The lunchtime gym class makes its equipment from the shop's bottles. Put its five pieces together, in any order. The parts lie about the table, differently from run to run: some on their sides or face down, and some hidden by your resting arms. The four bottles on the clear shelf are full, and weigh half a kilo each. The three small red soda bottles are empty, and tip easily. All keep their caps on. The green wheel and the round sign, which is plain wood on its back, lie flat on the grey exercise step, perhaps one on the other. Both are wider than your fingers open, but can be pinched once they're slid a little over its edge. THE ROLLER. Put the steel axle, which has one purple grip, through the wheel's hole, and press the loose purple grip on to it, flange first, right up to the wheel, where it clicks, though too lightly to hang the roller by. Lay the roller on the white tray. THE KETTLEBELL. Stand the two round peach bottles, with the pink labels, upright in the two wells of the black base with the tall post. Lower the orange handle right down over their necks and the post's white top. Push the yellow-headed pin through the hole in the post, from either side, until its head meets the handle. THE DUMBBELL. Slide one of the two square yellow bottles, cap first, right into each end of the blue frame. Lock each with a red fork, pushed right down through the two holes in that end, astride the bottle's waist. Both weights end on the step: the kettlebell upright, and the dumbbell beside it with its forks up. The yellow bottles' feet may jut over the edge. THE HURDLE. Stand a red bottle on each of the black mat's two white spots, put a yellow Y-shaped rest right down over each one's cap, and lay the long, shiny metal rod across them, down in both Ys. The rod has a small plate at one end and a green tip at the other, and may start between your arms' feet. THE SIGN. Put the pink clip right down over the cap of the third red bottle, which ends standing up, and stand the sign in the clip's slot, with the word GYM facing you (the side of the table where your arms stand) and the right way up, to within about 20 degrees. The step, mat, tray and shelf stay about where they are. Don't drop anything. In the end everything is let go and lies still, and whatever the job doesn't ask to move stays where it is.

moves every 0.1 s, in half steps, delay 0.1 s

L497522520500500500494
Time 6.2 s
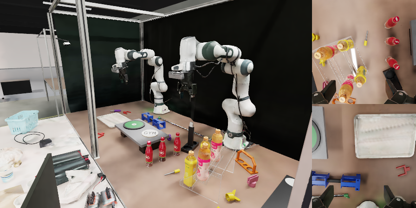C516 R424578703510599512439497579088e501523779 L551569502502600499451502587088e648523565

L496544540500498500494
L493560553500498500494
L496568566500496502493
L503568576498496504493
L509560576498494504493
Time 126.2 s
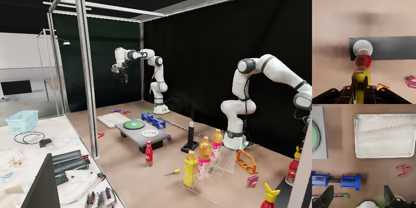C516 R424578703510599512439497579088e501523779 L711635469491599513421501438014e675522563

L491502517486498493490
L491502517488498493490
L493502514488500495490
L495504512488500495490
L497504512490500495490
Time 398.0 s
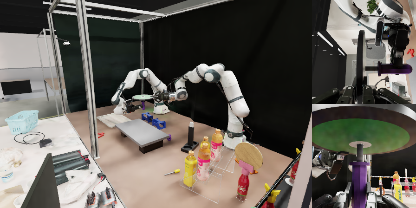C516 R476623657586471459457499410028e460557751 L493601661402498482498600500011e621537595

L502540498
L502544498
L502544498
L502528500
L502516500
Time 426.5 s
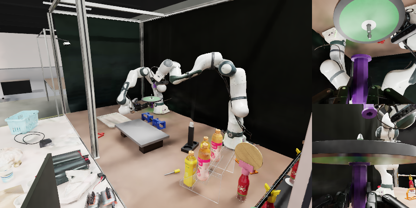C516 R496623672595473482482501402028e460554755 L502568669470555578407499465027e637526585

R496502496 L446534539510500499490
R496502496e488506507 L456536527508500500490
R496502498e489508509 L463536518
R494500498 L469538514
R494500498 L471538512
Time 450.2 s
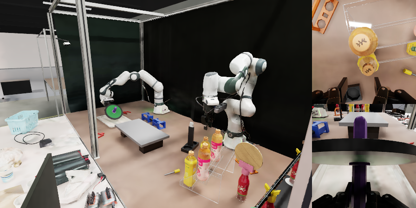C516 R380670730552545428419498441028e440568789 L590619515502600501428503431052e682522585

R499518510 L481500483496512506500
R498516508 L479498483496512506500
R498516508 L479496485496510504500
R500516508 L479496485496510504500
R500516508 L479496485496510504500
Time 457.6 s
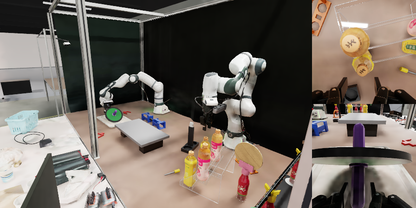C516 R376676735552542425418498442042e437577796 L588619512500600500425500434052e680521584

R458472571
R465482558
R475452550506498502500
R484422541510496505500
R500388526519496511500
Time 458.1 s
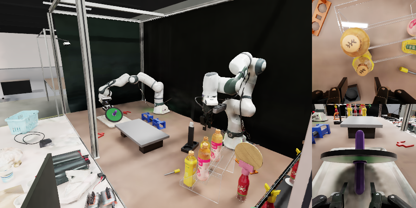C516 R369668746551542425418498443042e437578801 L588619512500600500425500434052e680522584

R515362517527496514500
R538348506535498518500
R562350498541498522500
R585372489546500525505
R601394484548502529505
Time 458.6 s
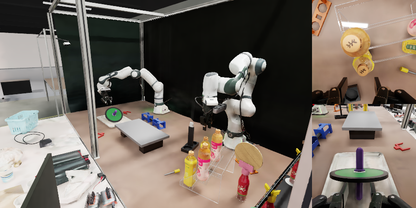C516 R368642747547557433419498442042e446560798 L588619513500600500425500434052e680522584

R613426483546504529507
R619450485544504527500
R604474496533504522500
R602486498533504522500
R602492498534506524500
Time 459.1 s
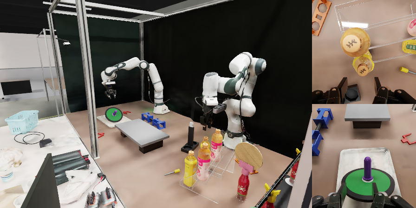C516 R382627741535580452419500441048e470534789 L588619513500600500425500434052e680522584

R584498501527504520500
R594496494527504520500
R600494490529504522500
R588498493527504520500
R595498488527502522500
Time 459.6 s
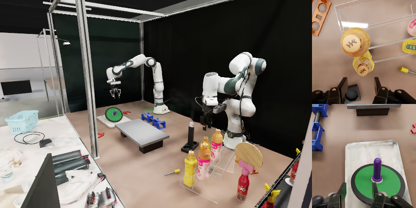C516 R394625737524592468418502443048e489525787 L588619513500600500425500434052e680522584

R602498490527502522500
R602500490525504522500
R608502489523504523505
R608502489523502521505
R610502491521502521505
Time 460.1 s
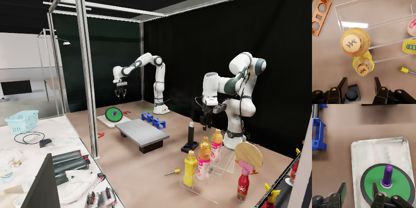C516 R410625731513598485417502444051e506521786 L588619513500600500425500434052e680522584

R582502499515502517500
R580502499513502515500
R582502499511502513500
R592502492513502513500
R574502498509500511500
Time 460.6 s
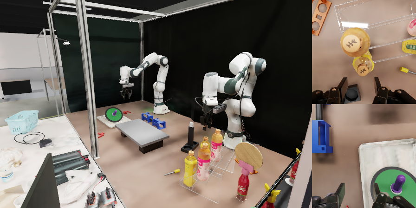C516 R425625726505600496417502445054e520521787 L588619513500600500425500434052e680522584

R578500495505500510500
R582500495502500508500
R592500490500502508500
R576500493500502506500
R582500491
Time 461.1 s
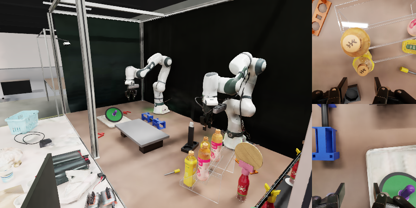C516 R438625721501600502417502445054e530522789 L588619513500600500425500434052e680522584

R589498489
R601500484494502498500
R584498491494502498500
R586498491494502500500
R589498489492502500500
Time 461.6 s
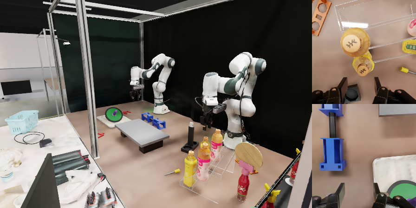C516 R451625717499600503417501445054e538524791 L588619513500600500425500434052e680522584

R601500482492502498500
R582500491494500498500e547520547
R584502491e543520549
R587506489494502498500
R599510482494502496500
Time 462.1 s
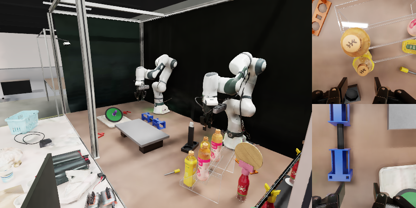C516 R464626712499600503417500444054e544526795 L588619513500600500425500434052e680522584

R580508491494502498500
R580512493494502498500
R580520491492502498500
R589526487492502498500
R570520492492502498500
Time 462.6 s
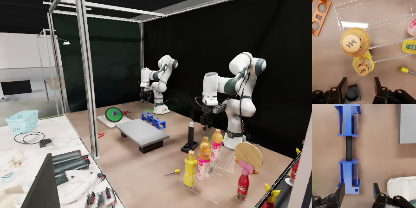C516 R479629707499600503417501445054e547527798 L588619513500600500425500434052e680522584

R562534492492502500500
R556548493492502500500
R558564490492502498500
R546550495492502498500
R536562498494502496500
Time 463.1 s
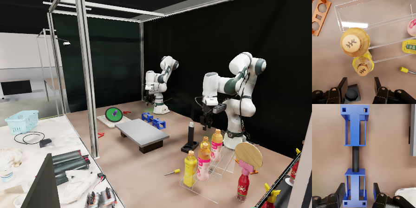C516 R490636703498600503417500444054e549528799 L588619513500600500425500434052e680522584

R530572496494502494500e465484492
R530588494494502494500
R526574496494502492500
R526572498496502492500
R522562499496502492500
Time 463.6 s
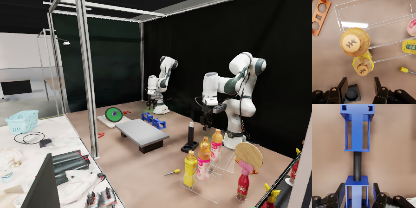C516 R494649702497600502417498444054e545526796 L588619513500600500425500434052e680522584

R518558499496502494500
R514552501496504494500
R508542504496504494500
R504536506496504496500
R500530506496504496500
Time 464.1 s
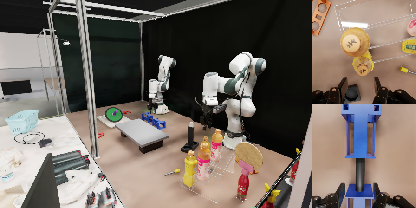C516 R497658701498600501417499444054e539524790 L588619513500600500425500434052e680522584

R498528506
R496526508
R496526508
R496526508
R497522510
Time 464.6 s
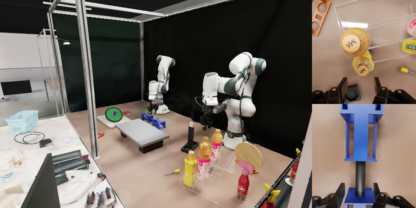C516 R498661700499600500417500444054e535523787 L588619513500600500425500434052e680522584

R495516510
R493512512
R491508513
R491506513
R491506513
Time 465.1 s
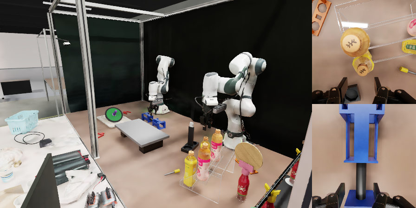C516 R498663700500600500417500444054e534523786 L588619513500600500425500434052e680522584

R491506513
R491506513
R491506511
R493506510
R494502508
R496500504
R496500502
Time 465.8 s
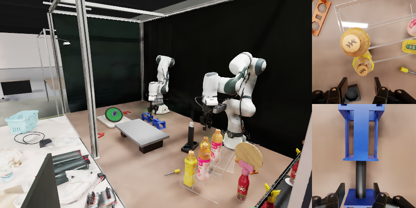C516 R497664701500600500417500444054e534523786 L588619513500600500425500434052e680522584

R496500502
R496500502
R496500504
R498500504
R498500504
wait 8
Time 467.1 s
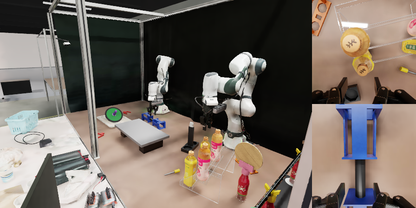C516 R497664702500600500416500446054e533523786 L588619513500600500425500434052e680522584

hold
R500508500
R498520500
R498530500
R500540500
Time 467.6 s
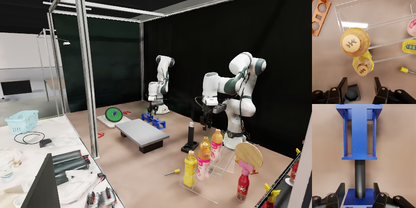C516 R497665702499600499416499446054e533523785 L588619513500600500425500434052e680522584

R502546500
R500548498
R498546496
R500546494
R502542492
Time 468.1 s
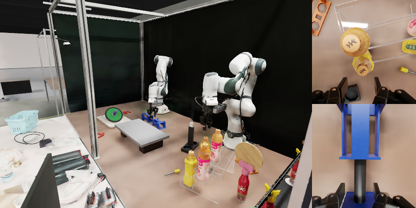C516 R496671703499600498417498444054e527522780 L588619513500600500425500434052e680522584

R504538492
R506532492
R506530492
R506528492
R507528492
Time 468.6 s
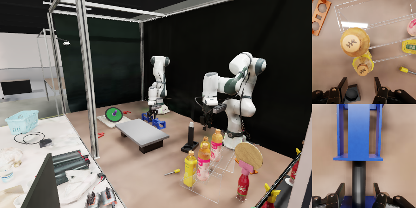C516 R496677703499600500417499444054e517522775 L588619513500600500425500434052e680522584

R507522492
R509520489
R507520490
R505516488
R503516488
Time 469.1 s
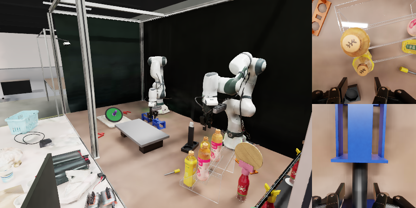C516 R496681703498600500417499444054e509523772 L588619513500600500425500434052e680522584

R503514486
R505510484
R507506482
R507502482
R505498480
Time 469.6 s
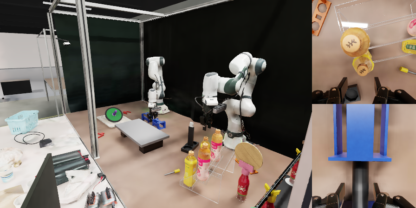C516 R496683704499600500417500444054e504524771 L588619513500600500425500434052e680522584

R503498480
R503498480
R503498480
R503498480
R503498480
R503498482
R503500488
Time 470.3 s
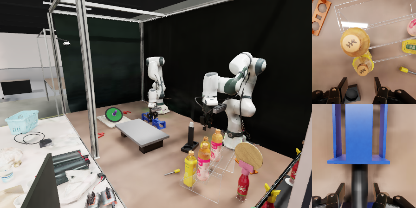C516 R496683703499600500417499445054e503524770 L588619513500600500425500434052e680522584

R502500494
hold
hold
R498500500502502500460
R498500500502502500460
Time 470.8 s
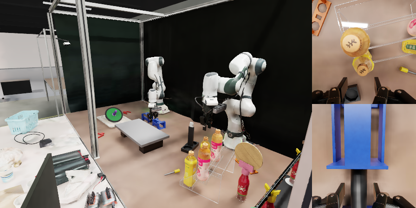C516 R497683702500600499416500445053e502524770 L588619513500600500425500434052e680522584

R498494500502500500460
R498488502502500500465
R498480502502500500473
R494474502502498502473
R486470505502498506473
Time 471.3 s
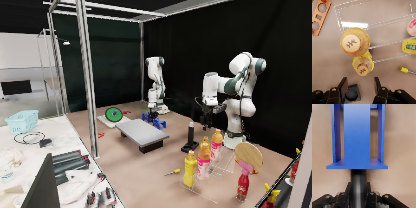C516 R499682701503600499415502447027e503524770 L588619513500600500425500434052e680522584

R480466507503496510490
R476458507501496512490
R476452507501496512490
R478446505501496512490
R480442505501496512490
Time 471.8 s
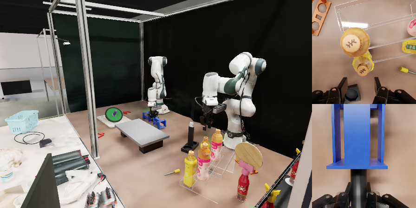C516 R499679701505600499415504447027e512523773 L588619513500600500425500434052e680522584

R480424503501496512490
R482410503501496510490
R484422501499496510490
R486442501496496508490
R490464503496496506490
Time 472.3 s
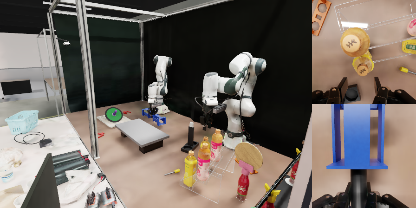C516 R498669701502600501415502447027e527522780 L588619513500600500425500434052e680522584

R492478506
R494486508
R494488508
R494488508
R496488508
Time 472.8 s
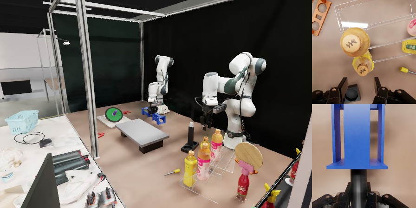C516 R497667701500600500415500447027e530522782 L588619513500600500425500434052e680522584

R496488508
R496488508
R496488508
R496488508
R494488508
R492488506
R494492506
R496496506
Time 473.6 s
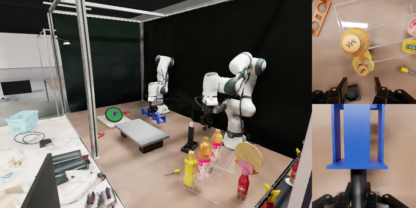C516 R497666701501600500416501446027e532523783 L588619513500600500425500434052e680522584

R498500506
R498502504
R498504504
R498504504
R498504504
R498504504
R500504502
R500502502
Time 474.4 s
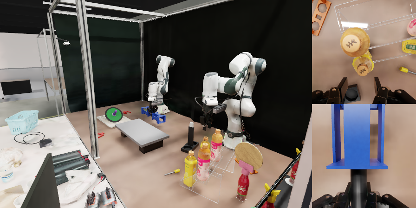C516 R497665702500600500416500446027e535523785 L588619513500600500425500434052e680522584

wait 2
R500456492
R497408486
R496368466
R495344448498498504490
R494370428496496504490
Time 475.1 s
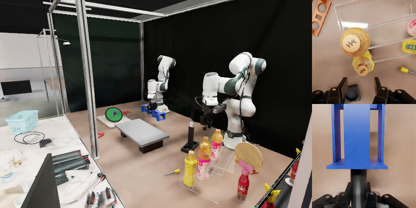C516 R496655700502600501416502446027e539524790 L588619513500600500425500434052e680522584

R491406420
R483440415
R478470437
R475488425506504498490
R477496411506504496490
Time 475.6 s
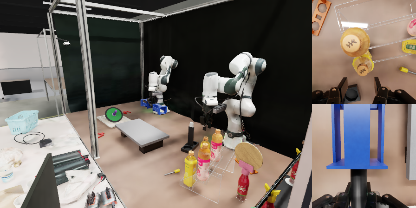C516 R497637689498600497418497443027e544526793 L588619513500600500425500434052e680522584

R478498395506504496490
R482500407504504494490
R482502405502504492490
R480502405502504494490
R480502401500504494490
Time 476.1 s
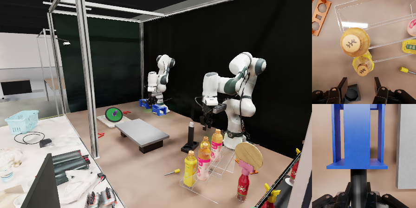C516 R495635677498600499419498442027e533523783 L588619513500600500425500434052e680522584

R481502393500504494490
R483502389498504492490
R483502385495504490490
R485502385495504488490
R485500385495504488490
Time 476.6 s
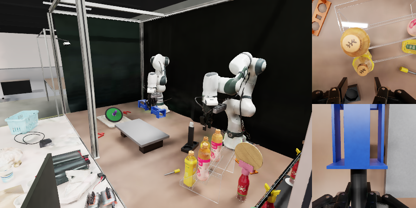C516 R493635664495600501420496440027e515523773 L588619513500600500425500434052e680522584

R487500381495504488490
R486502375495504488490
R484504371497506490490
R484508395497506490490e411560419
R482512399498508492490
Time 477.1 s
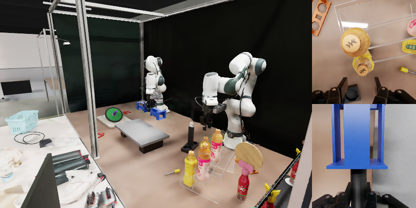C516 R492634647497600499421498439027e496528762 L588619513500600500425500434052e680522584

R476514403498508494490
R474514401498508496490
R474516397498508496490
R473528389498508496490
R471538386498508496490
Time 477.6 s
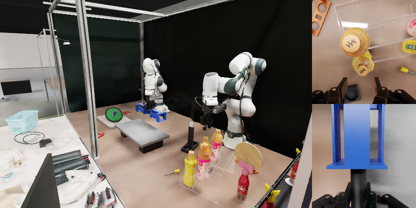C516 R491634634499600499422498438027e489536752 L588619513500600500425500434052e680522584

R469544392498510496490
R470556408500510496490
R469562426500512496490
R471558444500512496490
R469556458500512498490
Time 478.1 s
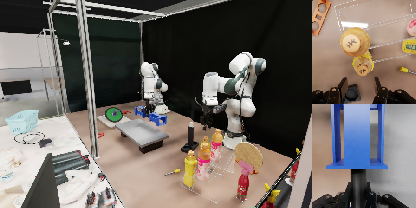C516 R491639621500600499422499437027e486546740 L588619513500600500425500434052e680522584

R470552470500512498490
R471544478500510500490
R473542480498510500490
R473542480498510500490
R475544479498510500490
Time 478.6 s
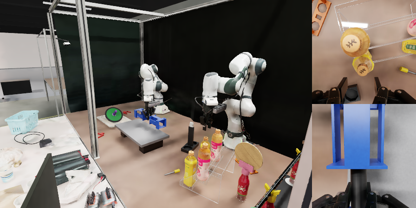C516 R490643619501600499422501437027e485549737 L588619513500600500425500434052e680522584

R475542479498510500490
R475544478496510500490
R475546478496512500490
R475542478496512500490
R477538479496512500490
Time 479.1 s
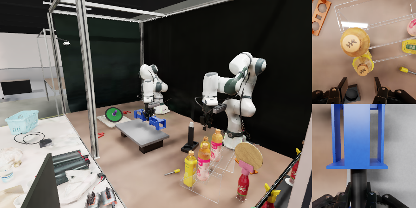C516 R490645619501600500422501437027e484550736 L588619513500600500425500434052e680522584

R477534479496510500490
R477532479496510500490
R477530479496510500490
R477530479496510500490
R477530479496510500490
R481528481496508498490
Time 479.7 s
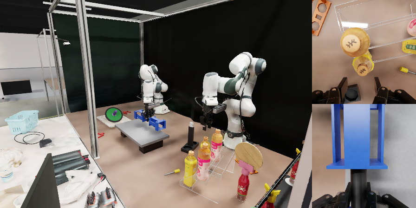C516 R489647618500600499421500438027e484551736 L588619513500600500425500434052e680522584

R485522487498506498490
R492512493
R496502496
R498494498
R498494498
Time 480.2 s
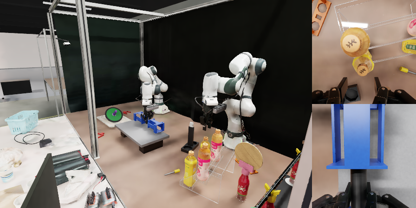C516 R487651616501600499420500440027e482554734 L588619513500600500425500434052e680522584

R500494500
hold
hold
hold
hold
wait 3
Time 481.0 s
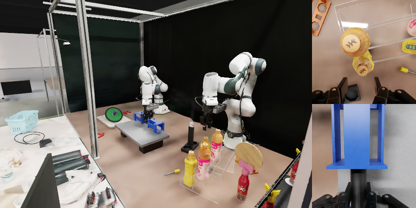C516 R487650616500600498419499441027e482554734 L588619513500600500425500434052e680522584

R498500504
R498502504
R500504504
R502504504
R502504504
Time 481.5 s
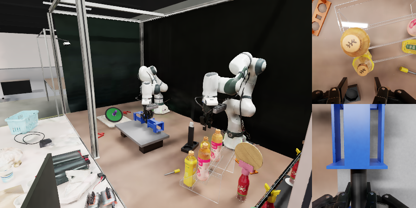C516 R487650616501600498419499441027e482554735 L588619513500600500425500434052e680522584

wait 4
R500504502
R500510502
R500516502
R500520502
R500522500
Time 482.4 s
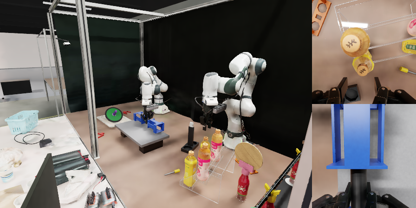C516 R487651616501600499420500441027e482554734 L588619513500600500425500434052e680522584

R500522500
R500520498
R500516496
R500514496
R500512496
